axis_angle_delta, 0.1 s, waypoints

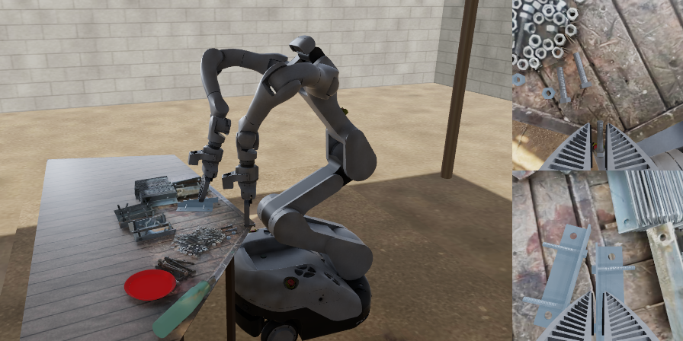R 439 -87 28, 26 -3 -97, -9 -100 1, 12. L 317 183 18, 0 1 -100, -32 -95 -1, 18. Base. Camera 840 1793 854, -31 -89 -34, -94 33 0

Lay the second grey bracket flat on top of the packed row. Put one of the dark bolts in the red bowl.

right rotation: 0.53 0.68 0.51 0.9; gripper: 1.2
left rotation: -0.81 0.49 -0.32 0.2
base: 0.0 0.0 0.0
